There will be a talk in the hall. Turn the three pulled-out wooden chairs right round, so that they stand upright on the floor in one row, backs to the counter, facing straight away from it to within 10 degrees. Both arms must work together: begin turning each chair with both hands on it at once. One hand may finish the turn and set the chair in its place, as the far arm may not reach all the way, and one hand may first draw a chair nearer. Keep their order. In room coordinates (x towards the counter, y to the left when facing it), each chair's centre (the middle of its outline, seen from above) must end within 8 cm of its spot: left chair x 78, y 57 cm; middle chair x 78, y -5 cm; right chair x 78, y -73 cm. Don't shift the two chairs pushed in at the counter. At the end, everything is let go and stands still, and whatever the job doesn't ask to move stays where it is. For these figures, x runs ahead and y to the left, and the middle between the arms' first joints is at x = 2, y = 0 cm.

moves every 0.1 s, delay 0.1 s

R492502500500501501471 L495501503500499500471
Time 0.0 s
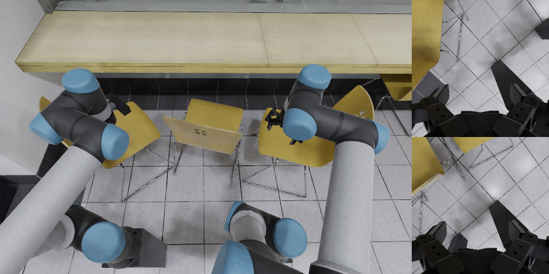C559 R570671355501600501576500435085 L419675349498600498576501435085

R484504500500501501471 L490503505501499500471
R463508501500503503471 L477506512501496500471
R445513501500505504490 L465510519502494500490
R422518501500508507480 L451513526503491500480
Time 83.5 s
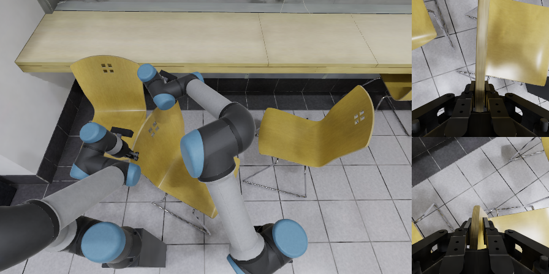C559 R460723439524592529583496445014 L421730359522597514594483472011

R545486496502517501490 L503496524501516499490
R547486498502517500490 L506496527501516500490
R548486499501517500490 L508496529501516500490
R548486500501516500490 L510496532501515500490
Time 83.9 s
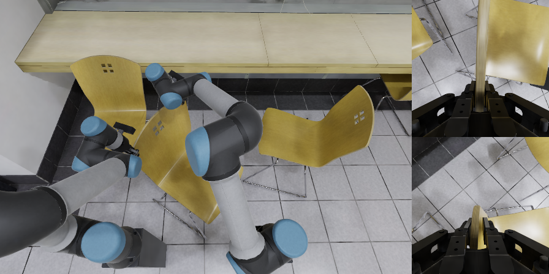C559 R470723438528592526575495434014 L421730363524597510590482459011

R549486501501516500490 L511496534501515500490
R549486503502515500490 L513496536501514500490
R548486504502515500490 L515496537502514499490
R548486505502515500490 L516495539502514499490
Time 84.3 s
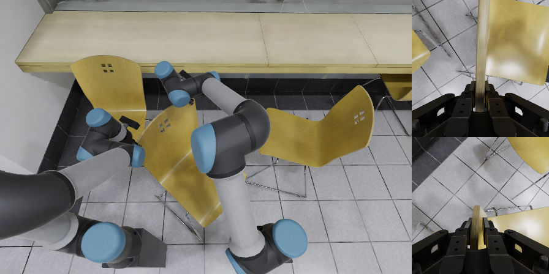C559 R482723438532592521566494425013 L424731370525597507584482448011

R549486506502515500490 L517495541502515499490
R549486507502515501490 L518495544501515500490
R549486508502516501490 L519495546501515500490
R548486509502515501490 L520495548501515500490
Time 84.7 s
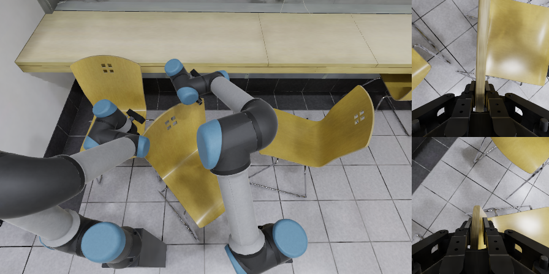C559 R494723439535592517556494417013 L428731379526596504577482439011

R546486510502515500490 L520495548501514500490
R544485511502515500490 L520495549501514499490
R542485512502514500490 L520495549501514499490
R540485513503514500490 L520495550502513499490
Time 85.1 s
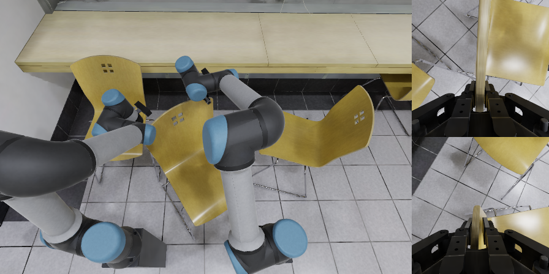C559 R506724441537592512545493411013 L432731389526597501569482430011

R538485514503514500490 L519495551502513499490
R535485515503513500490 L518495551502513499490
R533485515503513500490 L518495551502513499490
R531486516503513501490 L517495551501513500490
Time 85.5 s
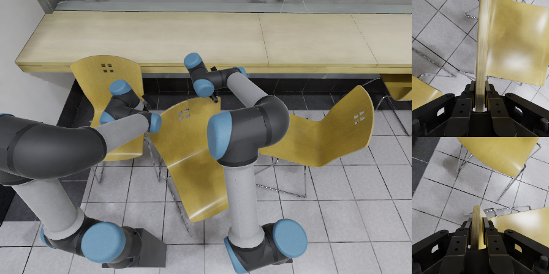C559 R517723443538592507534493406013 L437731402527596498560482422011

R529486516503512501490 L516495551501512500490
R527487517503512501490 L515495551501512500490
R525487517503512500490 L514495552501512500490
R523488518503512500490 L513495552501512499490
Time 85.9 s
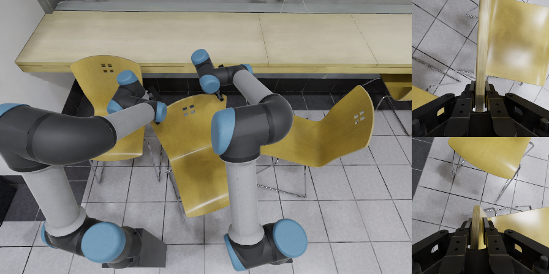C559 R523723446539592504525493403013 L440731411526596495552482417011

R521488518502512500490 L512495552501512499490
R519488518502512500490 L511495552501511499490
R500500500500500500490 L500500500500500500490
R500500500 L500500500500500500490
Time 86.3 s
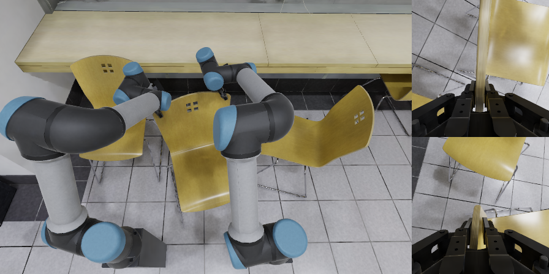C559 R528724448540592501518493402013 L443731422525596492544481412011

R492500494 L497500486
R493498494 L498499490
R494494497 L499496494
R495491500 L499495498
